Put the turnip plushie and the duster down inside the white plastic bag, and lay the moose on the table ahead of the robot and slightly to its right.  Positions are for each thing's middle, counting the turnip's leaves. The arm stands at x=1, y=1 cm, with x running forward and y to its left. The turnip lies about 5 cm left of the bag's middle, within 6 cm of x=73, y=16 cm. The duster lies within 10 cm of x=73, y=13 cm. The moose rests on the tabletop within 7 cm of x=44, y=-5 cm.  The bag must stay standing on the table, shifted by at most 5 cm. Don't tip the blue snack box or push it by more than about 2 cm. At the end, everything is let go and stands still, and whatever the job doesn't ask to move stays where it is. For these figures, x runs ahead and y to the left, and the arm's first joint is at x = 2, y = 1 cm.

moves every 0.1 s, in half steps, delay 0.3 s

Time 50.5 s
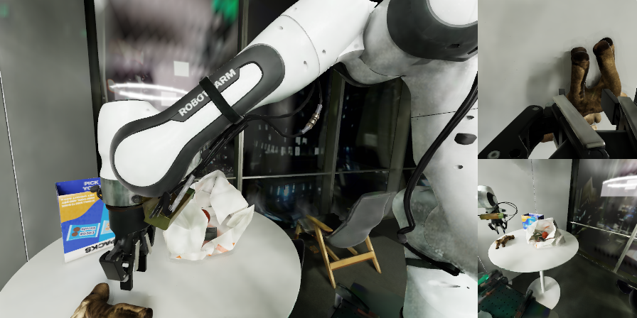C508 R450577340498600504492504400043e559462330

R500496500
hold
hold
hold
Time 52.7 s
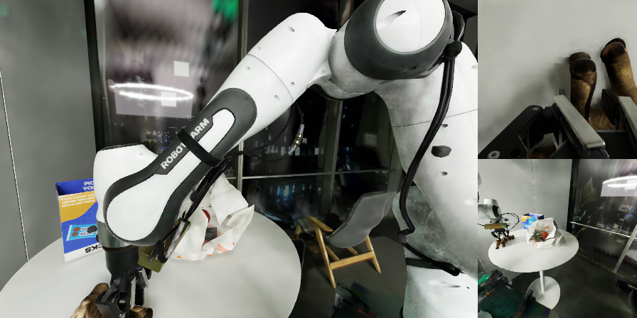C508 R448598339501600501490501401043e548468332

R493506508505496506500
R492502506505496506500
R492502506505496506500
R494502505504498505500
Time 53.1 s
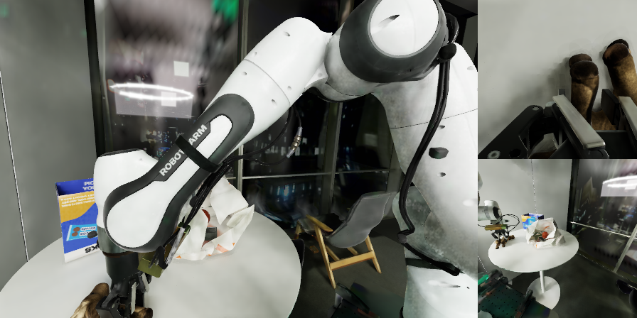C508 R449599339501600501490501401043e547469333

R497504504
R501504502
R503504501
R504502500
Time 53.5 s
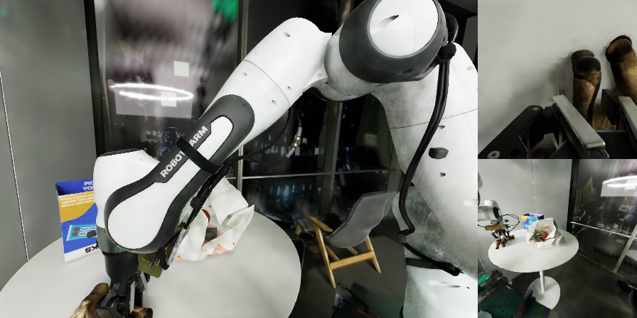C508 R447599340499600502491502400043e547469333

R504500500
R504498500
hold
hold
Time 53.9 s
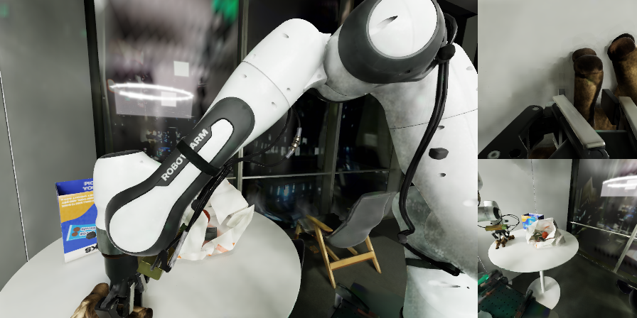C508 R447600340499600503491502400043e546469332

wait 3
R503496501500500500460
R503496501500500500460
R502496499500500500460
R502496499500500500468
R502496499500500500472
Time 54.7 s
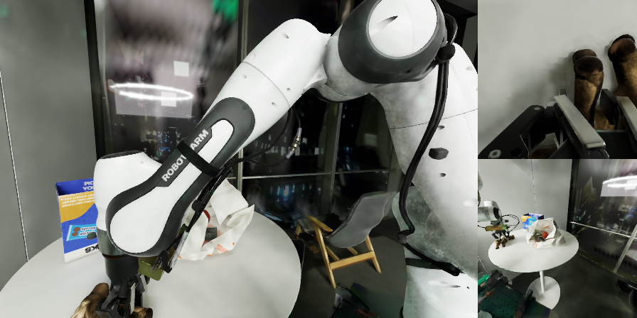C508 R447600340499600503491502400032e546469332

R502496499500500500474
R507470501500504500474
R513442500500508500475
R539406504500516500490
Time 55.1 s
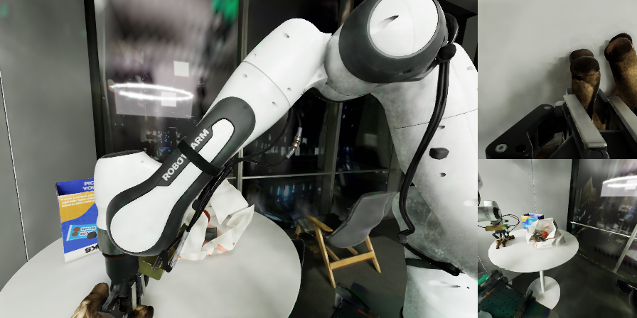C508 R447600340499600503491502400026e547469332

R567380506500522500490
R599374513499526498490
R623378517499528498490
R628402519497526499490
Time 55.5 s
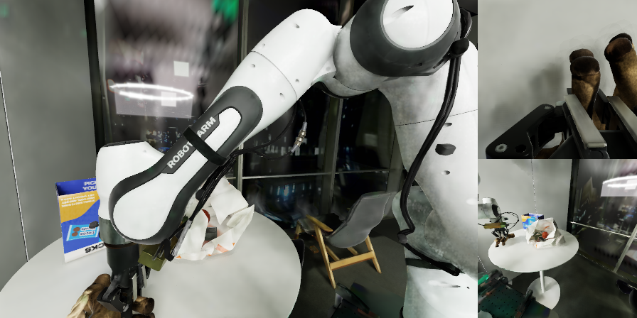C508 R449593340498600504486503401025e552466332

R623426522497524499490
R614444521497520499490
R586464513496514497490
R580470515495514498490
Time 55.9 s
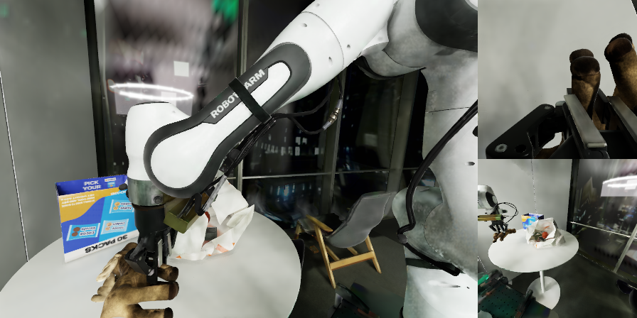C508 R464575344497600505473505404025e571457329

R579470518495516498490
R587468525496516500490
R572472521497514499490
R575472522497514499490
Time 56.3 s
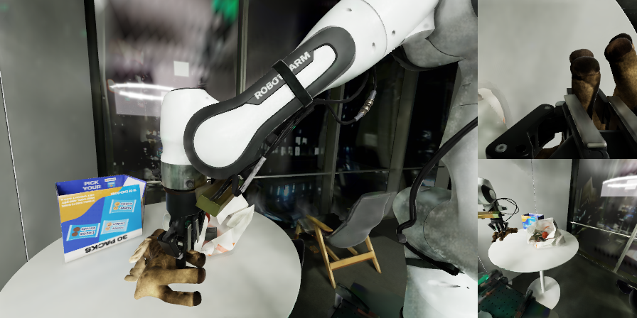C508 R477570348498600506466505406025e585454327

R578474525497514499490
R586474532497514499490
R568478527497512499490
R571480533497512499490
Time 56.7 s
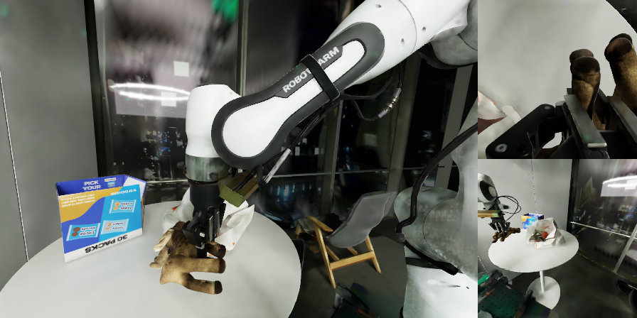C508 R486567351498600506460504408025e594454325

R573482538498512501490
R580482544497512499490
R587486552500512500490
R589486557500510500490
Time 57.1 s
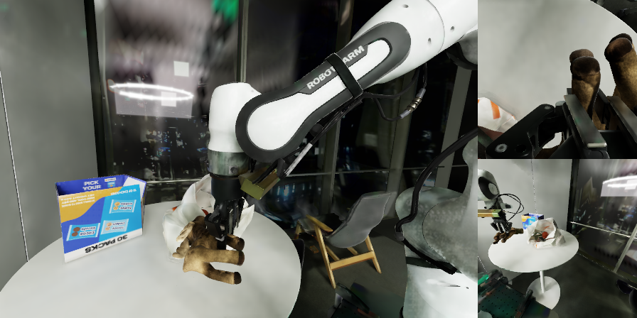C508 R498565357498600505453503412025e605454323

R588488560502510499490
R565490544
R562492546499506498490
R563496550499506498490
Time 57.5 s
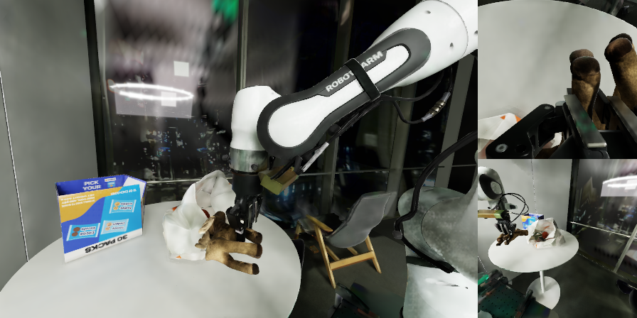C508 R510565364498600505445503416025e614456320

R572500563499506498490e521510466
R559498554e514508469
R560502558501504497490
R560506562501506497490
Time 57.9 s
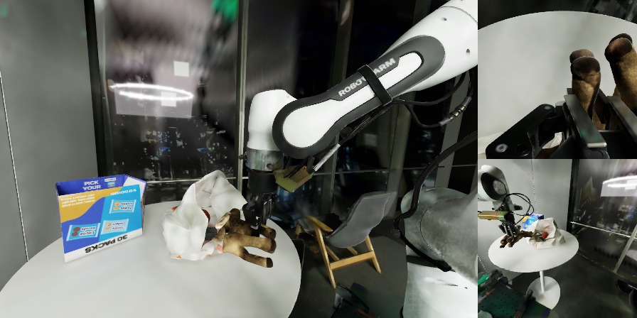C508 R517565370498600504441503419025e619458318

R565512571501508497490
R551508560
R546514565500504500490
R544518570501504502490
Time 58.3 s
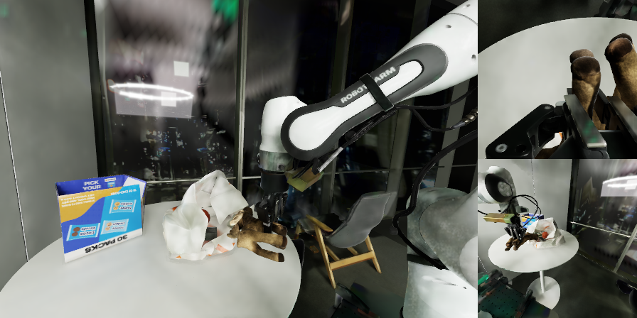C508 R527567377499600504437503422025e621459314

R547524577501504502490
R548534583500506500490
R548542588501506497490
R538540580
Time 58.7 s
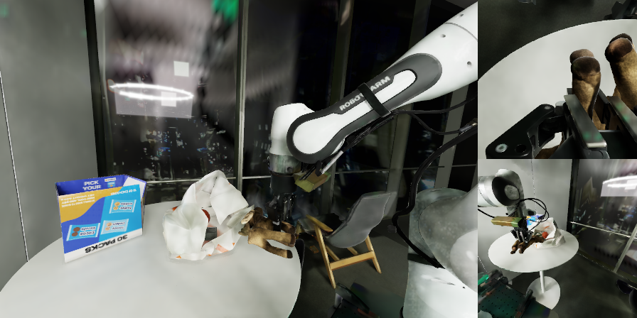C508 R535570385499600504433502426025e621459314

R534548581500504496490
R530556583500504496490
R527550576
R526560578500502496490
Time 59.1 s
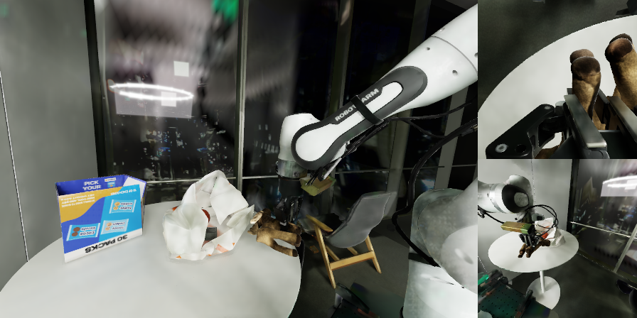C508 R542575393499600503430501429025e618458315

R523562577
R521562577500500496490
R516546566
R509542557
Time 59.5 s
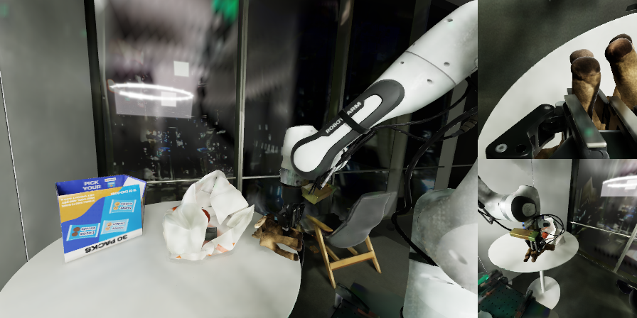C508 R546583400498600503427501431025e612456321

R503538549
R500536547
R500534542501500497490
R499530540
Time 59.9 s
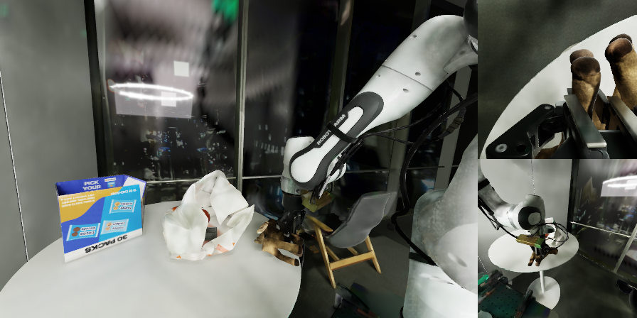C508 R548591404499600503427501432025e605454328

R498526538
R496522537
R496522537
R496520537
